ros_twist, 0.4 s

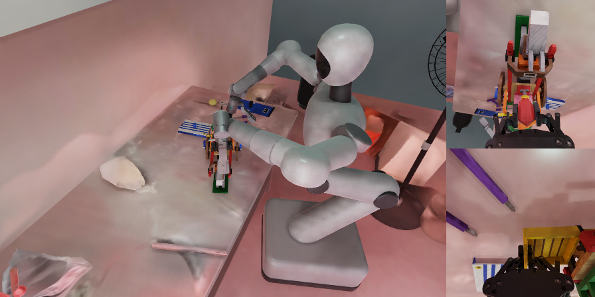R 480 -247 56, 26 8 -96, -6 100 7, 5. L 452 97 224, 4 -46 -89, 98 19 -5, 25. Camera 349 975 1016, 8 -74 -66, -99 -11 0

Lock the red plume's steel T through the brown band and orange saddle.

right_twist: {linear: {x: 0.000, y: 0.000, z: 0.000}, angular: {x: 0.00, y: 0.00, z: 0.00}}
right_gripper: {position: 0.000}
left_twist: {linear: {x: 0.010, y: 0.012, z: -0.024}, angular: {x: 0.06, y: -0.08, z: -0.18}}
left_gripper: {position: 0.000}
